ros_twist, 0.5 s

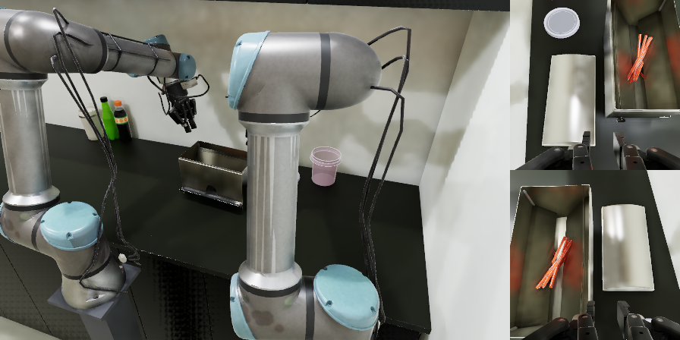R 551 61 193, 3 30 -95, 99 -11 -1, 29. L 577 308 196, -3 -31 -95, -99 11 0, 30. Camera -422 -276 744, 79 27 -54, 31 -95 -1

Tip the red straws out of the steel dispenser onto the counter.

right_twist: {linear: {x: -0.050, y: 0.009, z: 0.003}, angular: {x: 0.10, y: -0.02, z: 0.00}}
right_gripper: {position: 0.030}
left_twist: {linear: {x: -0.054, y: -0.025, z: 0.003}, angular: {x: -0.10, y: 0.02, z: 0.00}}
left_gripper: {position: 0.030}
